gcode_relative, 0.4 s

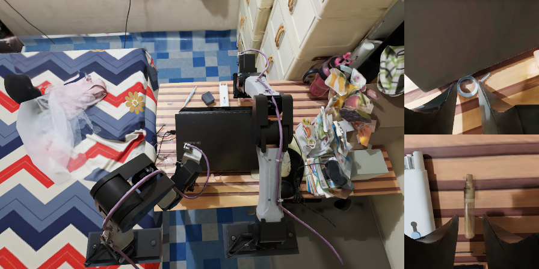R 567 -224 34, 49 -4 -87, -6 -100 1, 29. L 224 14 18, 56 -24 -79, -39 -92 0, 26. Camera 27 -23 921, 38 -3 -93, -5 -100 0

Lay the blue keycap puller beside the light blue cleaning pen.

T1 G91 G1 X-7.5 Y0.4 Z51.1 A0.4 B3.6 C-6.5 S29.4
T2 G91 G1 X-6.3 Y5.5 Z42.8 A0.3 B0.3 C0.2 S0.0
